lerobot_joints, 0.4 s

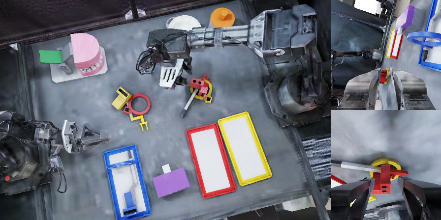R joints -23 29 -7 3 94 8, 130 -119 68, -22 -41 -89, 86 -50 2, 35. L joints 28 2 81 48 -77 67, -14 167 118, -32 -94 -15, -23 23 -95, 13. Camera -159 20 887, 24 -5 -97, -23 -97 -1
{"right_j1.pos": -22.7, "right_j2.pos": 29.1, "right_j3.pos": -6.9, "right_j4.pos": 2.8, "right_j5.pos": 94.5, "right_j6.pos": 7.9, "right_grip.pos": 56, "left_j1.pos": 27.9, "left_j2.pos": 2.2, "left_j3.pos": 80.6, "left_j4.pos": 47.7, "left_j5.pos": -77.1, "left_j6.pos": 67.3, "left_grip.pos": 20}

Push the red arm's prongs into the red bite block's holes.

{"right_j1.pos": -22.5, "right_j2.pos": 28.6, "right_j3.pos": -2.5, "right_j4.pos": 2.8, "right_j5.pos": 90.5, "right_j6.pos": 8.0, "right_grip.pos": 56, "left_j1.pos": 27.9, "left_j2.pos": 2.2, "left_j3.pos": 80.6, "left_j4.pos": 47.7, "left_j5.pos": -77.1, "left_j6.pos": 67.3, "left_grip.pos": 22}
